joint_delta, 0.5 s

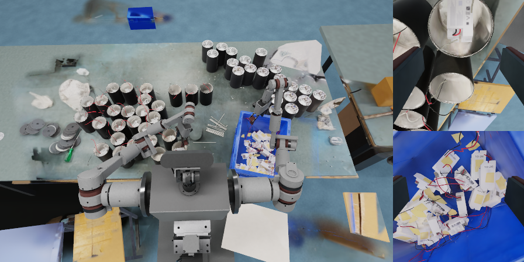R joints 151 -73 -93 -92 24 151 -30, 463 -386 291, 1 0 -100, 62 -79 1, 75. L joints -135 -107 154 -98 -50 139 -26, 358 64 250, -9 22 -97, -93 -38 1, 64. Camera -192 -24 1414, 47 -1 -88, -3 -100 -1

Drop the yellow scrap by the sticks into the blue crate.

R502500500502500501500503 L500500500500500500500501
